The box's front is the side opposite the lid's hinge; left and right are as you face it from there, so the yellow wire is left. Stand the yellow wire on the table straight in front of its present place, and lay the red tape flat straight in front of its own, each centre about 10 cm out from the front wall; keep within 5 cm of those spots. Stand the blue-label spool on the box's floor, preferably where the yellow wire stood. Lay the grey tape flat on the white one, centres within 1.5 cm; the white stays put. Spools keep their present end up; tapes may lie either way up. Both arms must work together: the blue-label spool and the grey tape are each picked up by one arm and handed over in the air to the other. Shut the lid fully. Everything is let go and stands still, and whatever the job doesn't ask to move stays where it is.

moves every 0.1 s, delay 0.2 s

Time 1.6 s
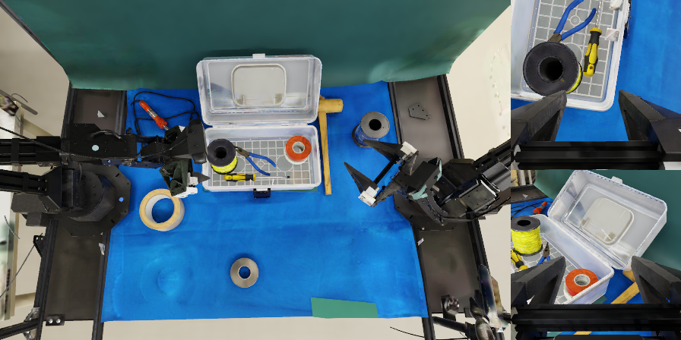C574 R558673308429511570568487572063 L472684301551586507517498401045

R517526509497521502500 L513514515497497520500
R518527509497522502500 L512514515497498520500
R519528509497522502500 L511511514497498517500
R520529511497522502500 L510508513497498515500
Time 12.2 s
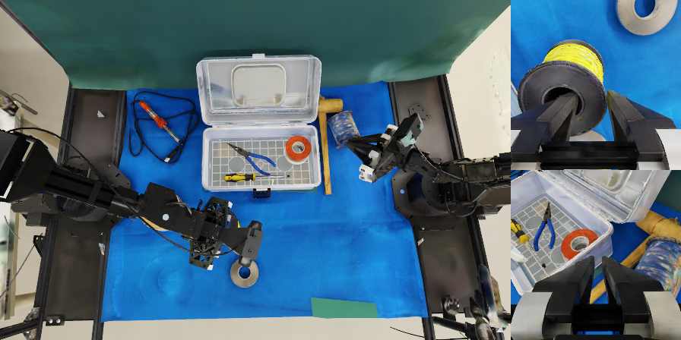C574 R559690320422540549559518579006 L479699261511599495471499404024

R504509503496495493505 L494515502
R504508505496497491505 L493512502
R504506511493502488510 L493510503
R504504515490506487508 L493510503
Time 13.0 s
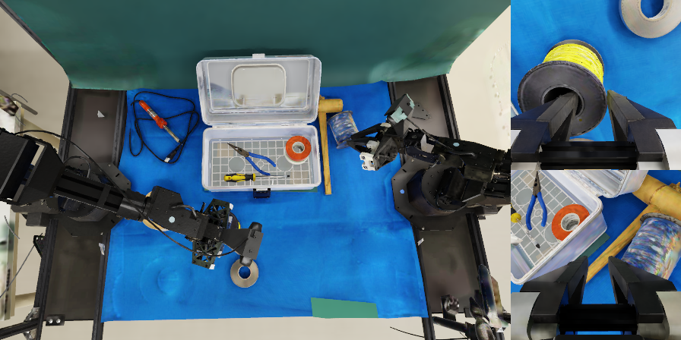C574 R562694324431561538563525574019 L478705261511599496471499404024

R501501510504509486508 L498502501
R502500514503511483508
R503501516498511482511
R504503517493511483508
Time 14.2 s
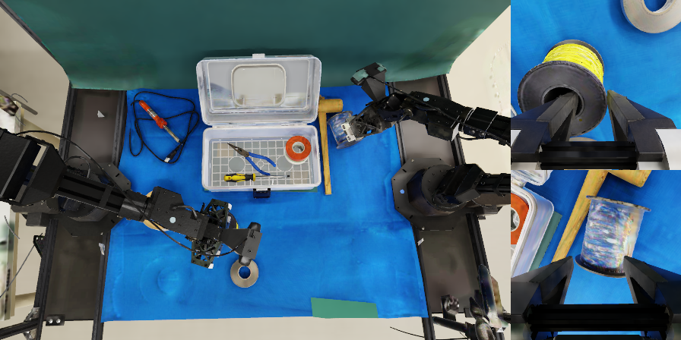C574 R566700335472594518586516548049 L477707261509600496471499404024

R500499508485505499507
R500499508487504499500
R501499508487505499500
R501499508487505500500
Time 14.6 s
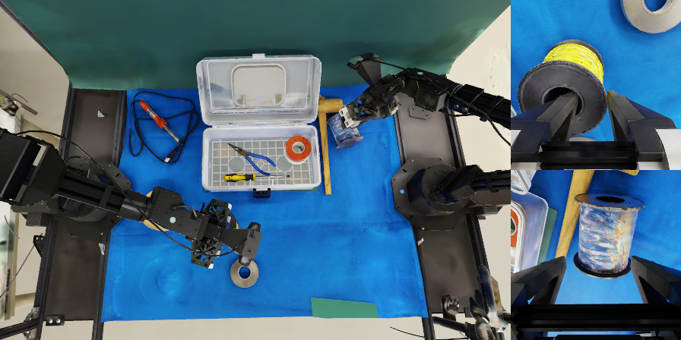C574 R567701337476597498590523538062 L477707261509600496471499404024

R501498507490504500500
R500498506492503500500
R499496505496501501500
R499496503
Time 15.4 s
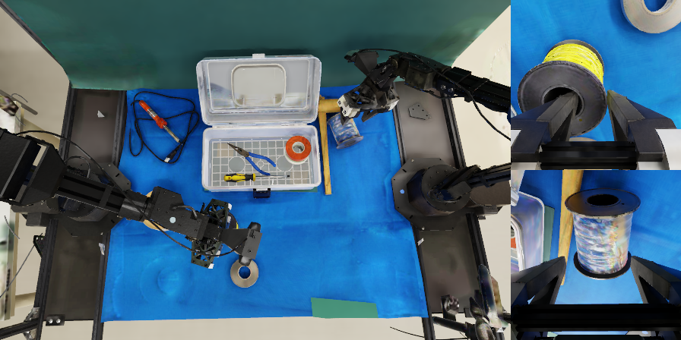C574 R567702339479596483592525529062 L477707261509600496472499404024

R499497502
R500498501
hold
hold
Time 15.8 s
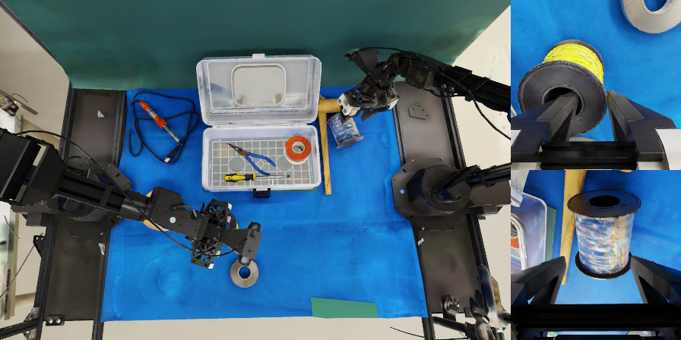C574 R567702340478596482592527528062 L477707261509600496472499404024

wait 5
R501506501
R502511501500500499500
R501518499499500498500
R501524497499499497500
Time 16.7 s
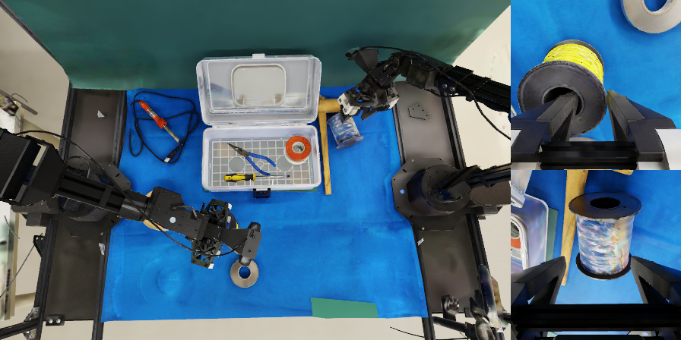C574 R567701340477596483592527529062 L477707261509600496472499404024

R500526495498499497500
R498525494
R499518494
R498516493
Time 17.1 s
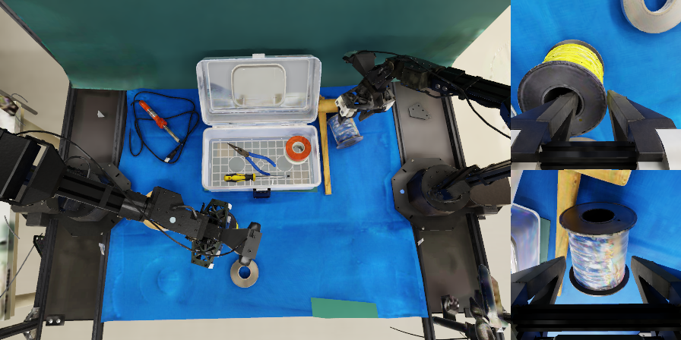C574 R567707342478596484592526528062 L477707261509600496472499404024

R498515492
R498515493
R499513493
R499513493
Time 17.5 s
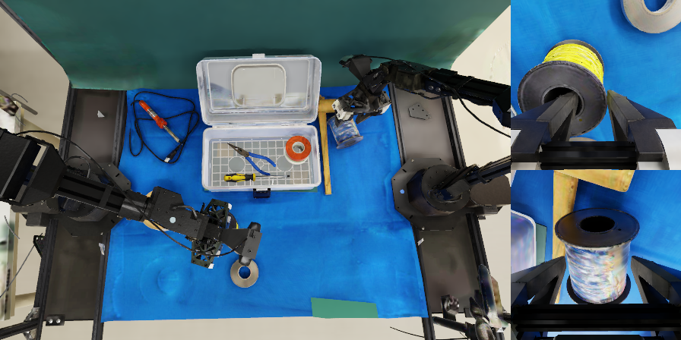C574 R566711342478596484592525528062 L477707261509600496472499404024

R499514492
R499514492
R499511493
R501508493
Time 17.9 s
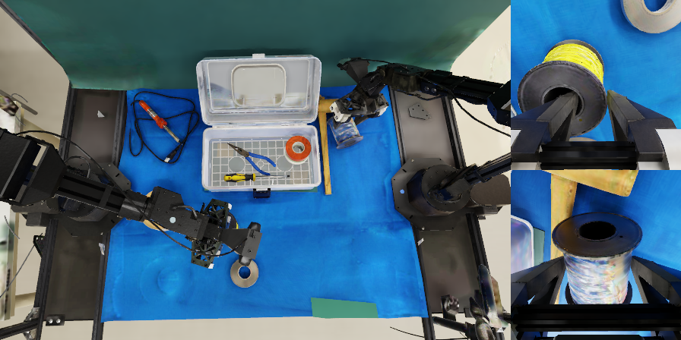C574 R565714341478596484592525528062 L477707261509600496472499404024

R502507492
R501506493
R501506493
R501505493
R501504495
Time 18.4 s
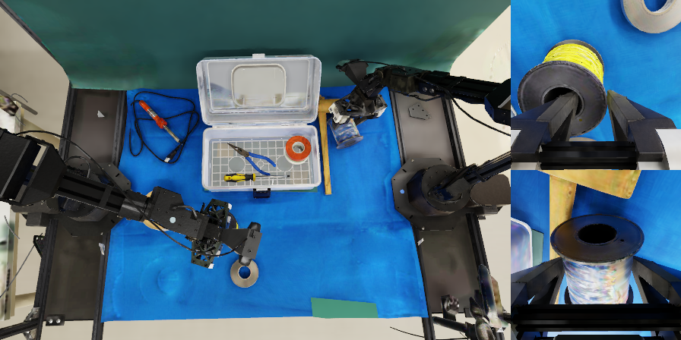C574 R565715341478596484592525528062 L477707261509600496472499404024

R501503497
R501501498
hold
hold
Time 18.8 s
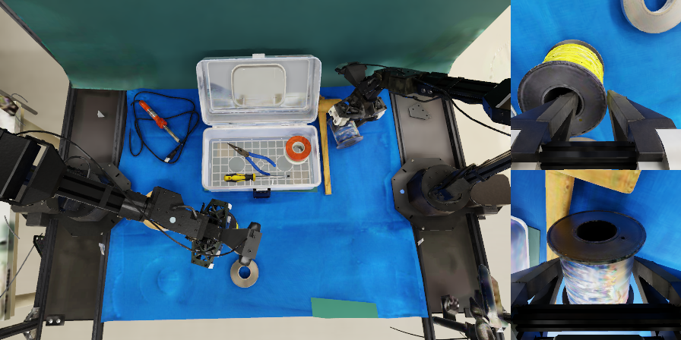C574 R565716340479596483592525529062 L477707261509600496472499404024

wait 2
R500500500500500500460
R500500500500500500460
R501500501500500500460
R500500500500500500460
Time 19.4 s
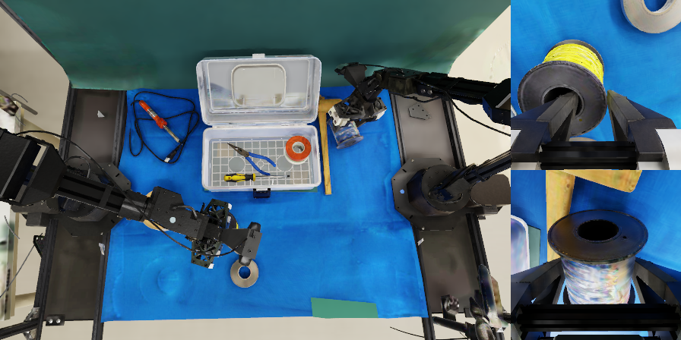C574 R565716339479596483592525529058 L477707261509600496472499404024

R500500500500500500460
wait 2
R502493499
R503486499
R504476499
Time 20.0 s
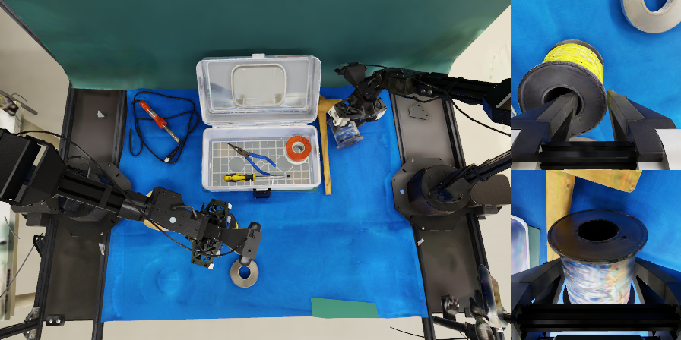C574 R565716339480596482592525529058 L477707261509600496472499404024

R504469500
R503470501
R502471504502502502490
R499479506503502502490
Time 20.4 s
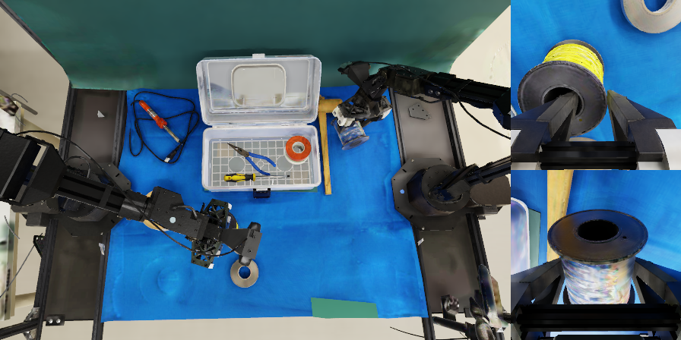C574 R567711337482596480592524530058 L477707261509600496472499404024

R497486508503502502490
R496491508502502502490
R496491507502502502490
R495491508502502503490
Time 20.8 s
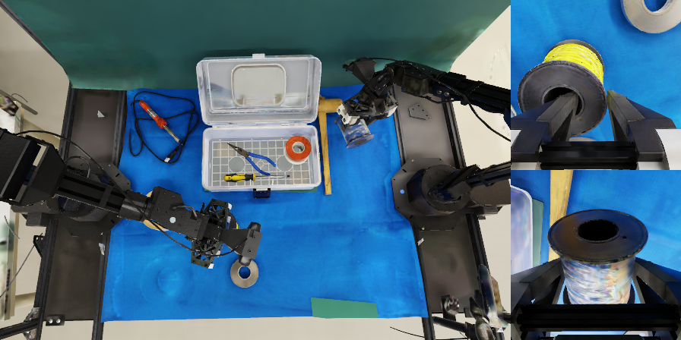C574 R569707336482596481592523530058 L477707261509600496472499404024

R496492507502502503490
R497494506
R498496504
R498498502
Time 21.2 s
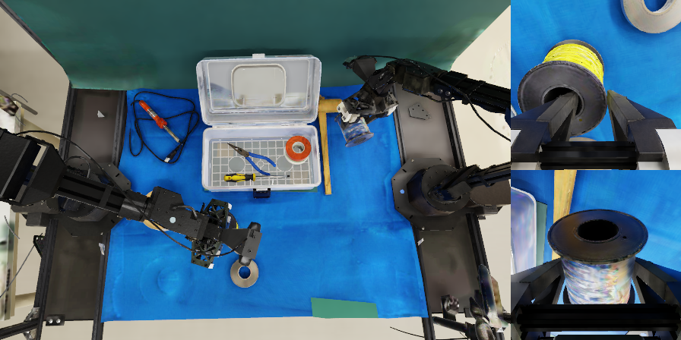C574 R568706337480596482592524529058 L477707261509600496472499404024

hold
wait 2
R500484501503498502490 L501500499499500500518
R500469501507497504490 L501500499499500500518
R500472501506497504490 L500500500500500500515
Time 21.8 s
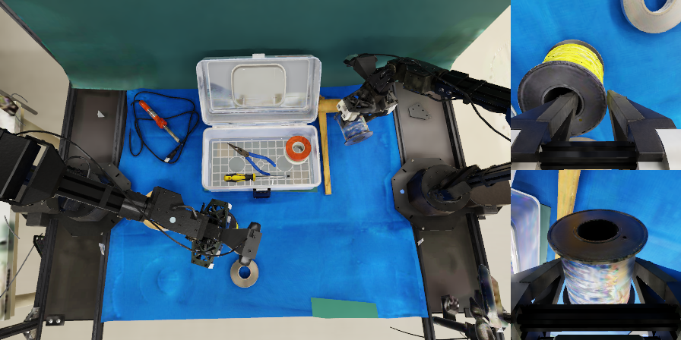C574 R568704338479596483592525529058 L477707261509600496472499404025

R499471499507497504490
R498467499508496505490
R498460499509495506490
R498474499506496504490
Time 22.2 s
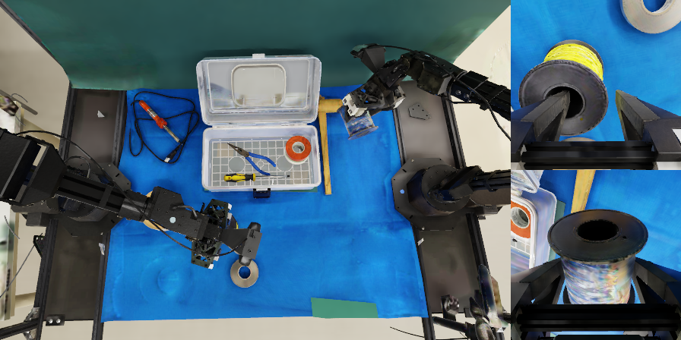C574 R567694338474596490590528533058 L477707261509600496472499404041

R492479495509492505490 L499484500
R486479490512488507490 L498468501
R482482486512487508490 L499457501
R482491486510488507490 L500456500
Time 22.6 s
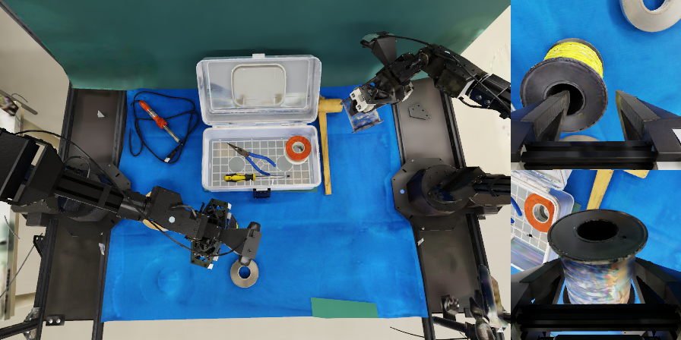C574 R567684338468595497587531539058 L477706261509600496472499404041

R484498486508489506490 L500456501
R490503489505492503490 L500470501
R489506488504492503490 L502470501
R486509486505491504490 L505465502500499499500
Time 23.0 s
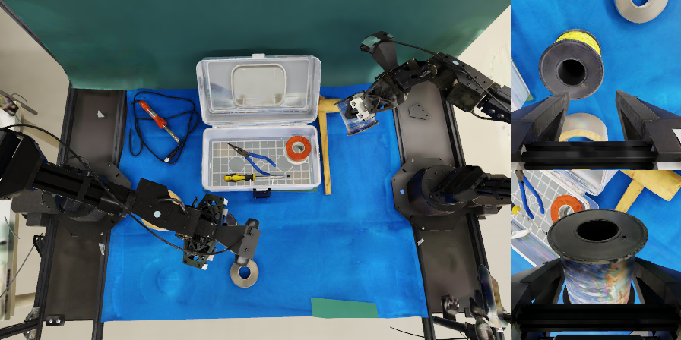C574 R560677334457590506576532557058 L476690261509600496471499404041

R483508484507489506490 L506459503
R488508488505492503490 L505471503
R485508486505491505490 L513475509499496499500
R482511483507489506490 L521475514500494499500
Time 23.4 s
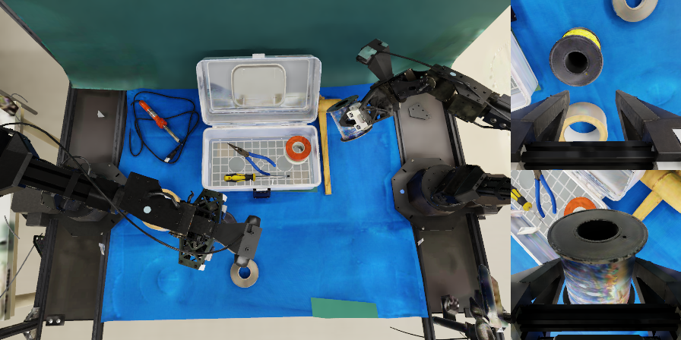C574 R556678330451587508568532566058 L477679261509600496472499404041

R483510483506490506490 L520480514500494500500
R480510481508489507490 L524490516500494501500
R476511479510487509490 L529495518500493501500
R472511475512487510490 L534499521500492500500
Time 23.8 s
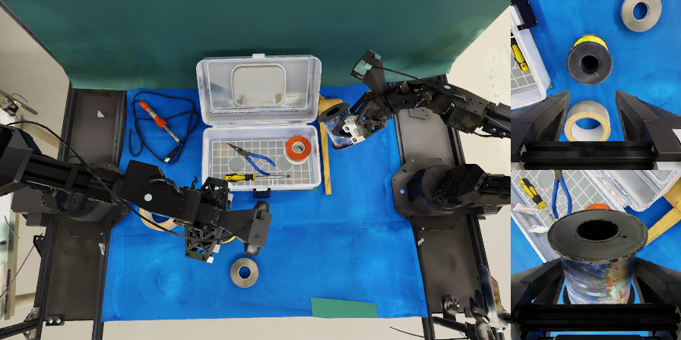C574 R550679326443581509557531576058 L482670265511599496477499403041

R471511474514489511490 L535500522500492500500
R471511474516492511490 L535501521500493500500
R471512474517493510490 L534501522500493501500
R472512475514492510490 L531501520500494500500
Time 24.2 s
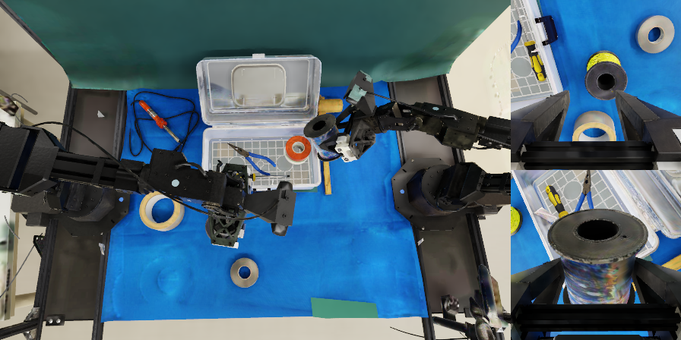C574 R541680318430571513542526587058 L493668272512599497485499401041

R473513476513489510490 L527501518500495500500
R472513476511488512490 L517501511500497500500
R471513474510487514490 L508501505
R471513472508485514490 L503501502
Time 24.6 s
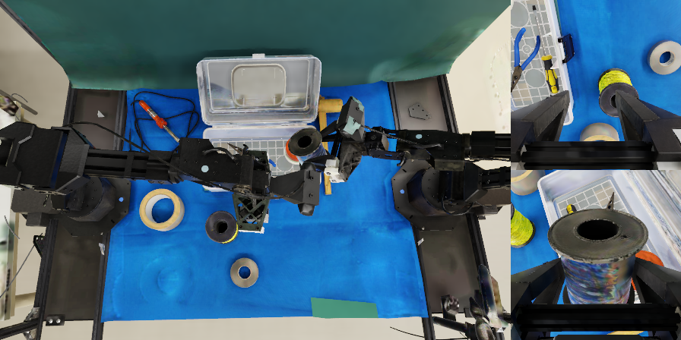C574 R531681310419557516531517594058 L503668278512599498492499400041

R472513470508482514490 L502500501
R471512470508483514490 L501501502
R473512470508486514490 L501501501
R482510477505491510490 L501501501
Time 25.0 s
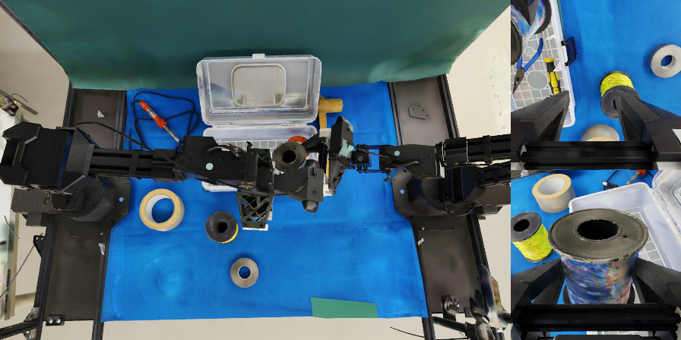C574 R520683302408539508514512598058 L504668279512599498492499400041

R484507479504494509490
R484506483504496509490
R484505483504496509490
R485502484503496509490
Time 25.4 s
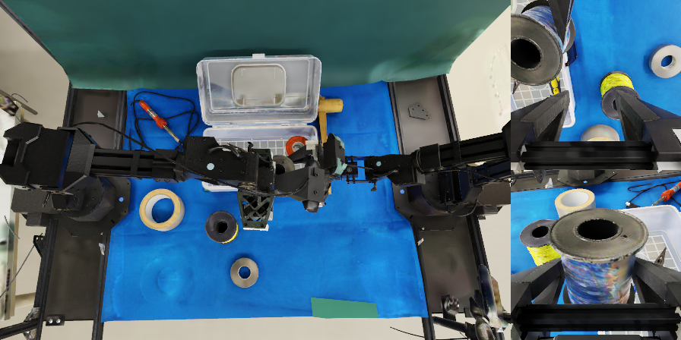C574 R514686295404527501503506600058 L504668279512599498492499400041

R487502486503497507490
R489501488502497506490
R492501488502497505490
R493501489502498505490
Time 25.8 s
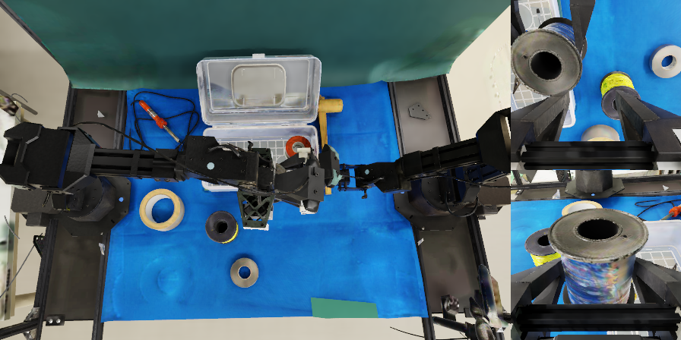C574 R509687292402518499500503600058 L504668279512599498492499400041

R493501489502498505490
R493501489502497505490
R494501491502497503490
R497501493501498502490
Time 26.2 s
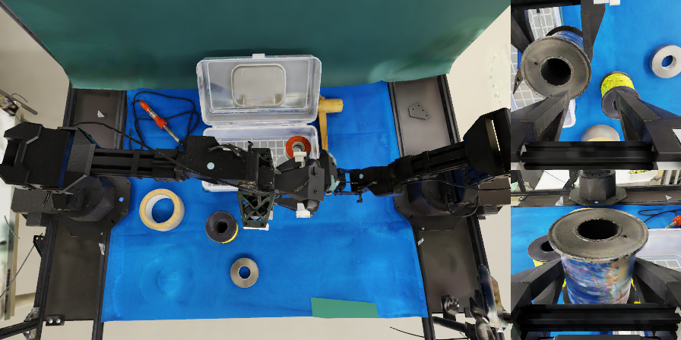C574 R507687290401513499499501600058 L504668279512599498492499400041

R499501494
R499500493
R499500494
R500500494
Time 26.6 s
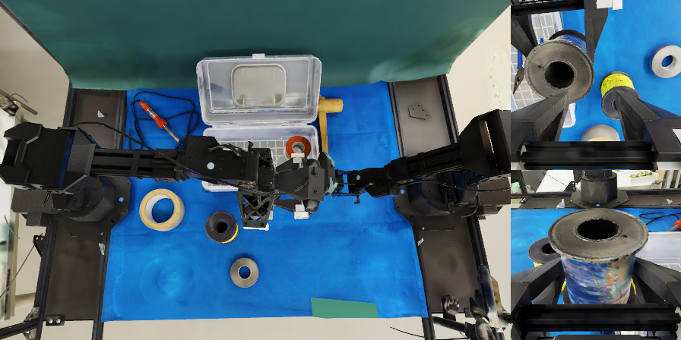C574 R506687289401512498499501600058 L504668279512599498492499400041

R500500496
R500500497
hold
hold
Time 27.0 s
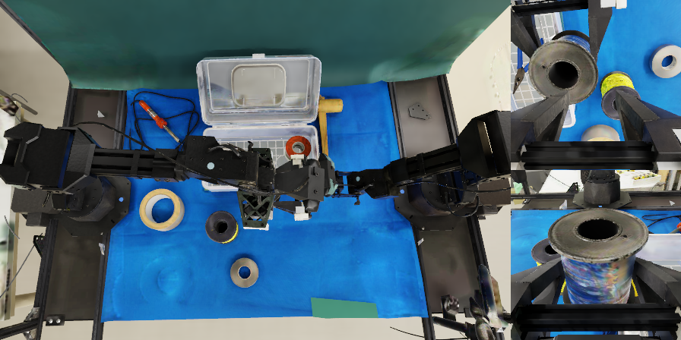C574 R505687288401511497497500600058 L504668279512599498492499400041

hold
L503502504500498501500
L506503508500498501500
L506508507
L504510504
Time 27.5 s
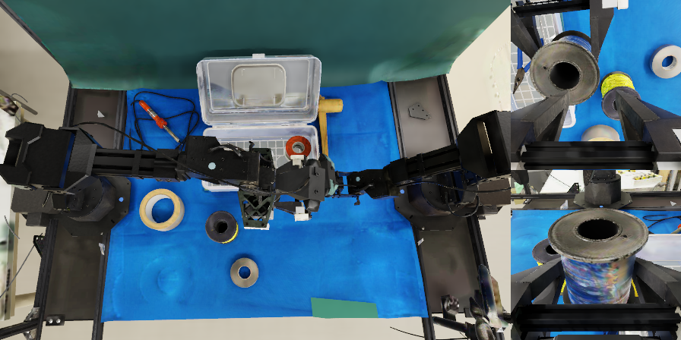C574 R505687288401511497497500600058 L505669280511599498493499400041

L503513501
L501517499
L500515499
L499514499
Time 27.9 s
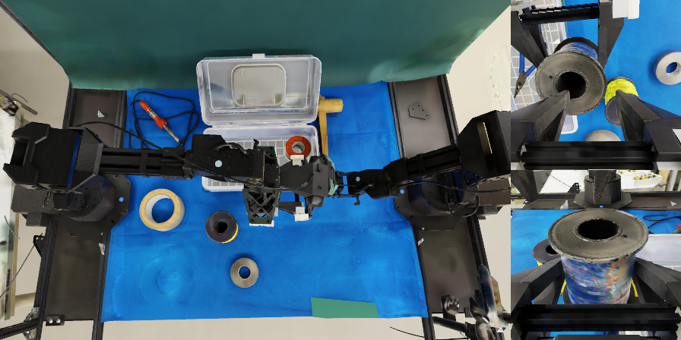C574 R505687288401511497497500600058 L507672281512599498494499400041

L498514499
L498513498
L498512498
L498512498
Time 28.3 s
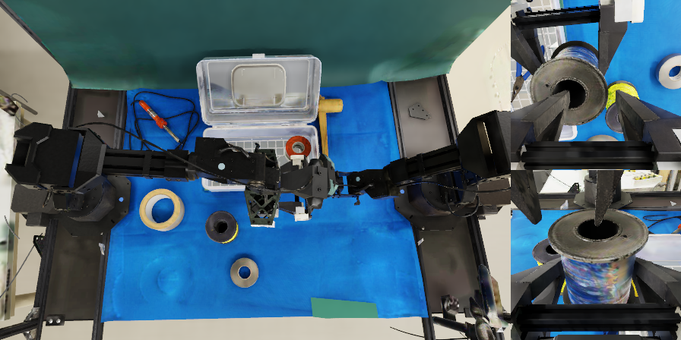C574 R505687288401511497497500600058 L507676281512599498494499400041

L498512497
L497512497
L497510497
L497507498
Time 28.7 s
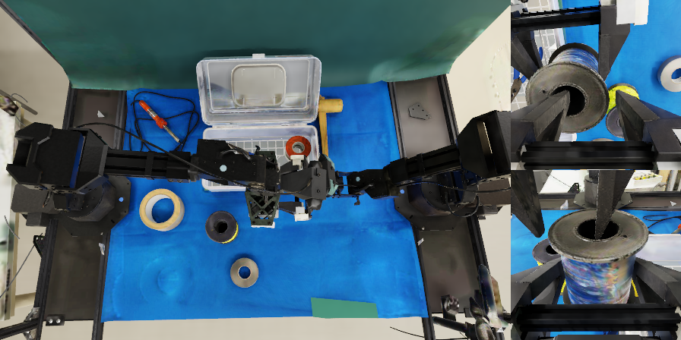C574 R505687288401511497497500600058 L507679281512599498494499400041

L497505498
L498503498
L498504498
L497503497
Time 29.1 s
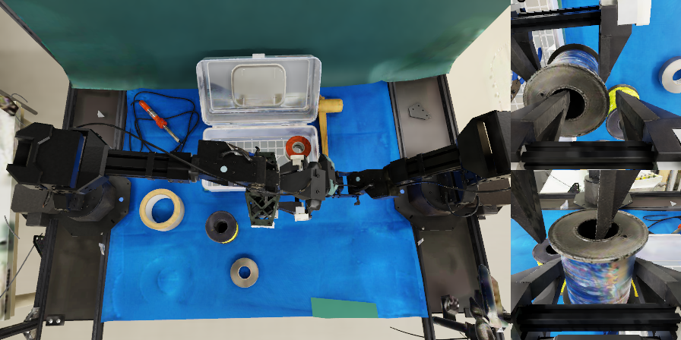C574 R505687288401511497497500600058 L507680281512599498494499400041

L498503498
L499502498
hold
hold
hold
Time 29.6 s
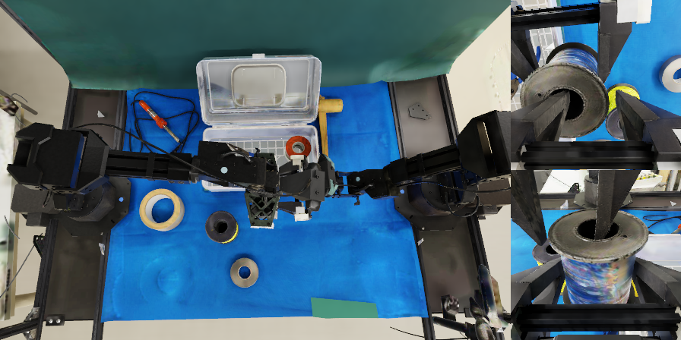C574 R505687288401511497497500600058 L507681281511599498494499400041

hold
hold
L500500500500499500460
L500500500500500500460
L500500500500500500473
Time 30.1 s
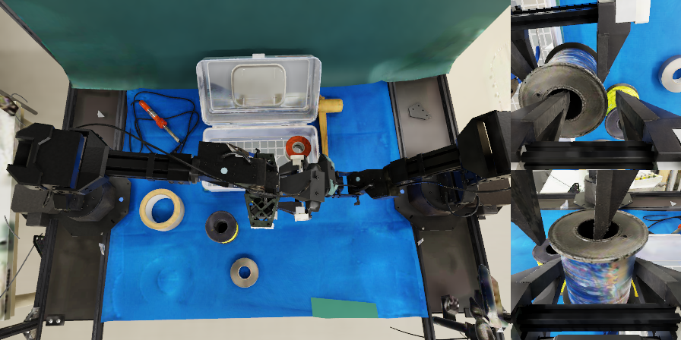C574 R505687288401511497497500600058 L507681281511599498494499400034

L500500500500500500475
L500500500500500500475
L500500500500500501475
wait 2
R500500500500500500514
R500500499500500500506
